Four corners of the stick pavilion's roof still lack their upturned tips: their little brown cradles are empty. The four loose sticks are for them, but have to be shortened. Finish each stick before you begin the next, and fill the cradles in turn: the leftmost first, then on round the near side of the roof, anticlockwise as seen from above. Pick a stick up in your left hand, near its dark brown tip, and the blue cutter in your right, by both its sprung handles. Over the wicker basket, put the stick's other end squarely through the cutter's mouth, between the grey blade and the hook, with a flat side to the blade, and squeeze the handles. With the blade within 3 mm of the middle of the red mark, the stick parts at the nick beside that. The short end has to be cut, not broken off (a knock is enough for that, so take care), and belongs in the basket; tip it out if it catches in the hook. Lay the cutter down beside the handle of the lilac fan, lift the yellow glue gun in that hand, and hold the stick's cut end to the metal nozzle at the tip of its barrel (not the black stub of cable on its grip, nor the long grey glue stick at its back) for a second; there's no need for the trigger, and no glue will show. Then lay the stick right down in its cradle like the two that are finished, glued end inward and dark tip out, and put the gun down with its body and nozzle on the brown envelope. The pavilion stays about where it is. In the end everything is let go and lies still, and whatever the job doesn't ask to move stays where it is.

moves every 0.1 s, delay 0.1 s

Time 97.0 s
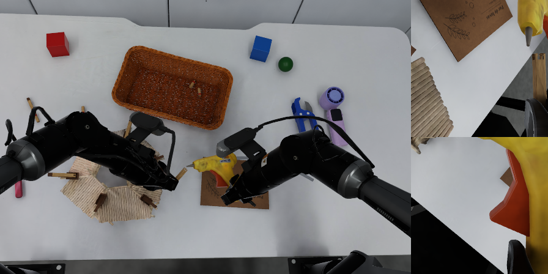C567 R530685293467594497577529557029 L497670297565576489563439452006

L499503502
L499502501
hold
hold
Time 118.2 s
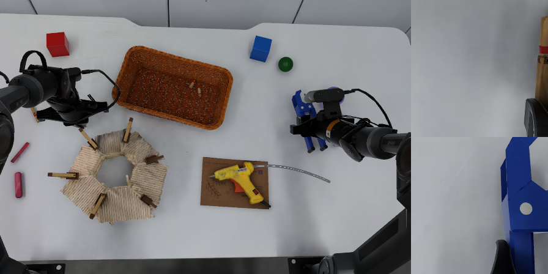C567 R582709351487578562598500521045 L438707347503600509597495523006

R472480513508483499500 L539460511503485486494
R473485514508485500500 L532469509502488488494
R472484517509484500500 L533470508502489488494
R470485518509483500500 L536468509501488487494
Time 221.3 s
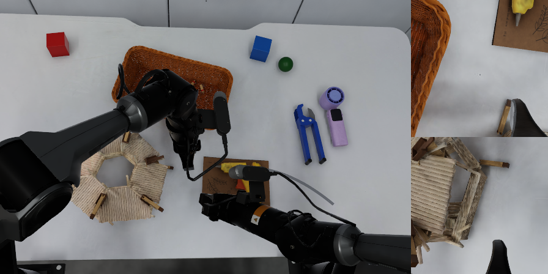C567 R514692292444569546581556513050 L506687321512599500511499401026

R496498500 L496538499499501513500
L498526499499501509500
L497522499500501508500
L497520499500501507500
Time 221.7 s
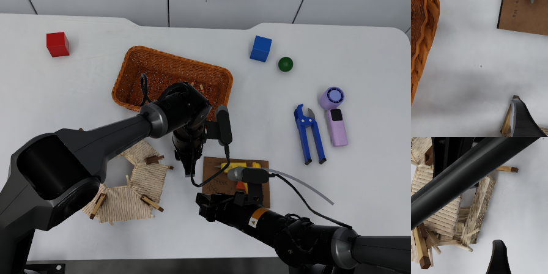C567 R513692292444568547581557514050 L504697321501600498512498401026

L497520499500501507500
L499515498500501505500
L500513498500501504500
L500512498500501503500
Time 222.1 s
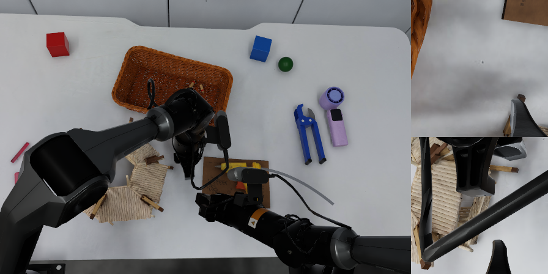C567 R513691292444568547581557514050 L503702320495600498512499401026

L500512498499501504500
L500513499499501504500
L500511499500501503500
L500511498500502503500
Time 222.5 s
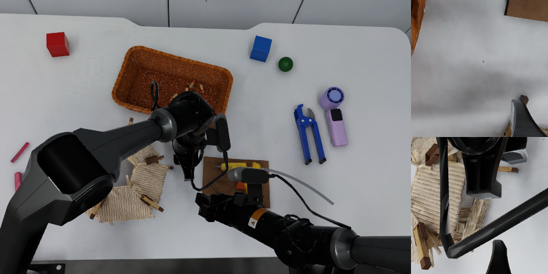C567 R513692292444568547581557514050 L502704320492600497512498401026

L500511498500502503500
L500510498500502503500
L501508498
L502505498
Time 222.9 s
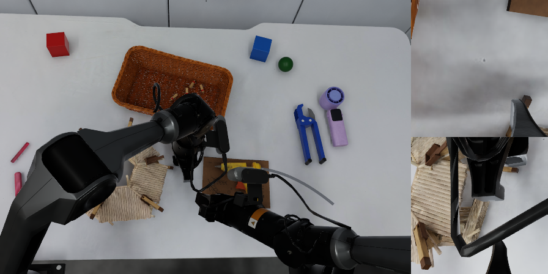C567 R513692292444568547581557514050 L501706320489599498512499401026

L503504498
L503504498
L502503499
L501502499
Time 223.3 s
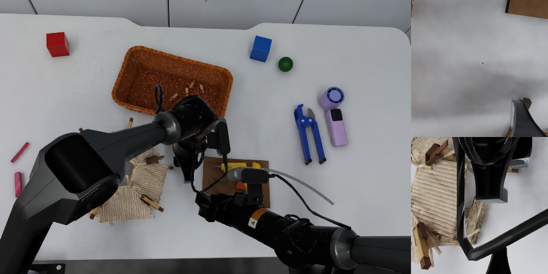C567 R513692292444568547581557514050 L502707320489599498511499401026

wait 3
L499502500500500501500
L498504499499500502500
L495510498499499505500
L492514497499499507500
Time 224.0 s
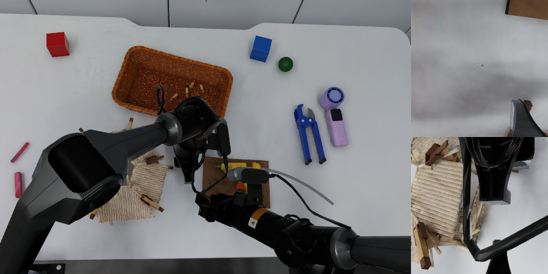C567 R513692292444568547581557514050 L501709320487599497511499401026

L490516497499500508500
L491515497499501507500
L493510498500501505500
L495507499500503504500
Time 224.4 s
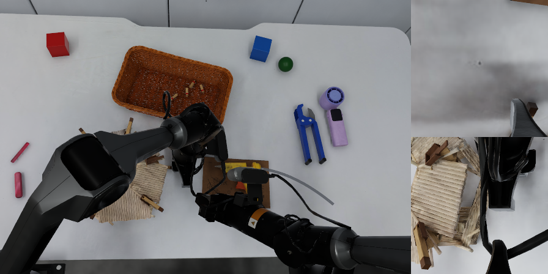C567 R513692292444568547581557514050 L499714319479598496510498401026

L495506500500504504500
L496505500499504503500
L496505500499505502500
L496505500499507502500
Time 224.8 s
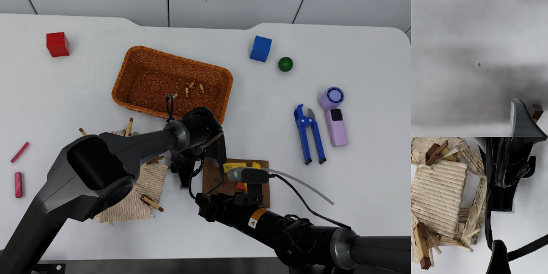C567 R513692292444568547581557514050 L498716318475597496508498400026

L495505500499508502500
L495507500499509502500
L495506499499507502500
L496506499499506502500
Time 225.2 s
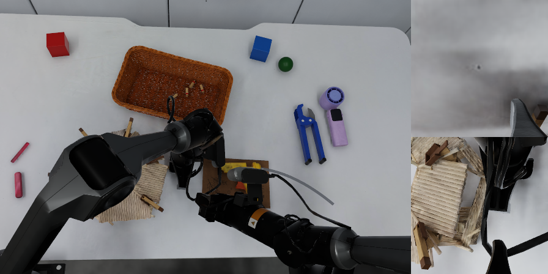C567 R513692292444568547581557514050 L497717319474596498501498400026

L497505499499504501500
L498504499499503500500
L498503499
L498503499
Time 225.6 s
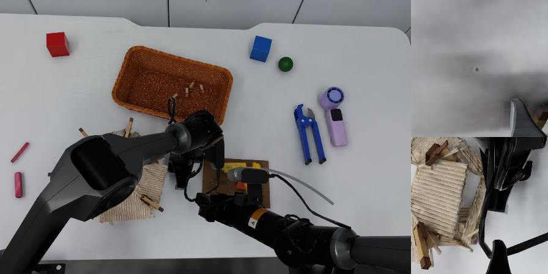C567 R513692292444568547581557514050 L496717319473596498498498400026

L498503499
L498503499
L498503498
L498503498
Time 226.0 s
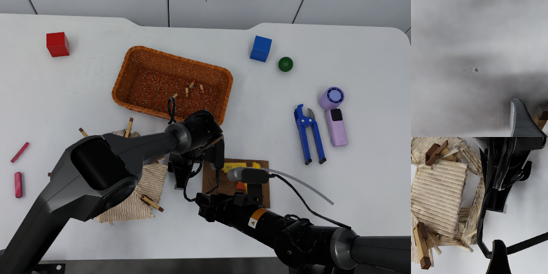C567 R513692292444568547581557514050 L496717319473596498497497400026

L498503498
L498502498
L498502498
L498502498499499501473
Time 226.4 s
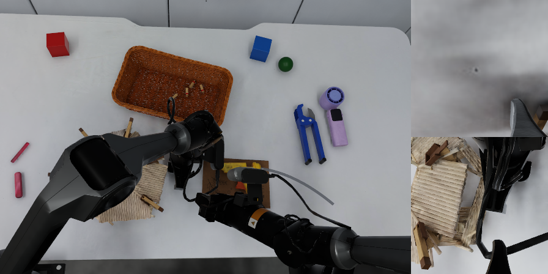C567 R513692292444568547581557514050 L496717319473596499497498400026

L498502498499499501473
L498503498499499501488
L498502498499499501495
L499502498499499501495
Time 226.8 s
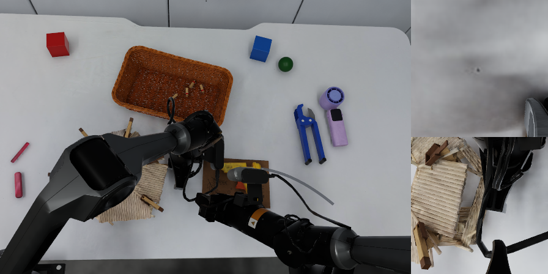C567 R513692292444568547581557514050 L496717319473596499496498400006

L499502498499499501495
L500501498499498500495
L502500498499496500495
L508496498500493497495
L513492497500490495495
L522485497500488490495
L530479497501487486495
L536468499502489481495
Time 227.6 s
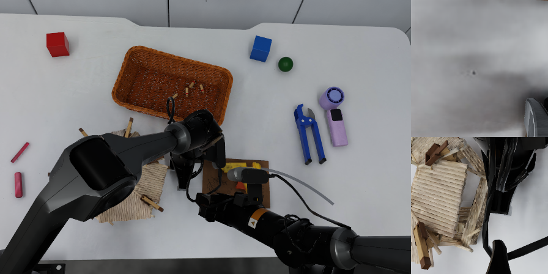C567 R513692292444568547581557514050 L499717317478597495505496400006

L538459502503492477495
L533450503504494477495
L526446503504494479495
L516442505503493482495
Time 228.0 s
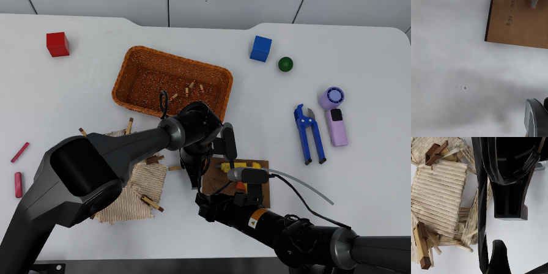C567 R513692292444568547581557514050 L508705317498600497512497401006

L509438505503492484495
L500439506503491488495
L493442505502491491495
L485452503501491496495
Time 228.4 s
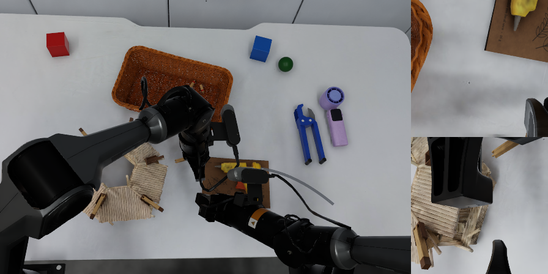C567 R513692292444568547581557514050 L509688319512599502519499402006

L480461501500491500495
L479473498500493503494
L479481498502494504494
L485486500502496503494
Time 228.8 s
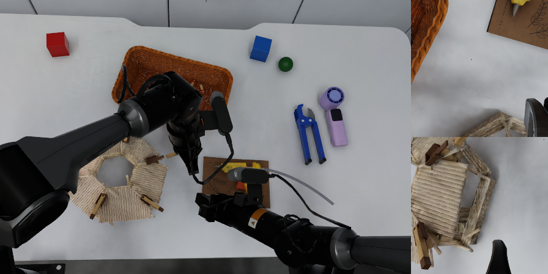C567 R513692292444568547581557514050 L503681317510600501526499403006

L487490501503497503494
L487491500503497503494
L486492499502498504494
L490492499502498502494
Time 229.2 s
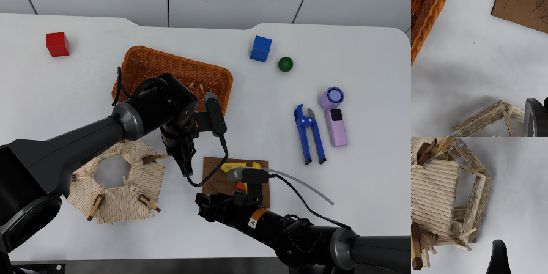C567 R513692292444568547581557514050 L500681317506600503528501404006

L491492499502498502494
L490493499502498502494
L490493499502498503494
L492493500502499502494
